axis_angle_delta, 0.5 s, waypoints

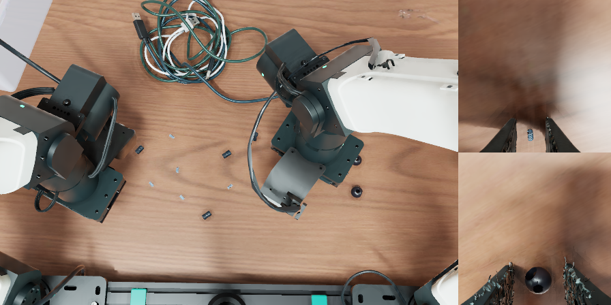R 204 -111 14, -1 0 -100, 51 86 0, 34. L 147 192 13, -1 1 -100, -42 -91 0, 21. Camera -8 -9 685, 32 2 -95, 3 -100 -1

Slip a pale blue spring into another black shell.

right position: 0.0 0.0 -0.1; rotation: -0.59 0.81 0.00 0.1; gripper: 2.1
left gripper: 2.0
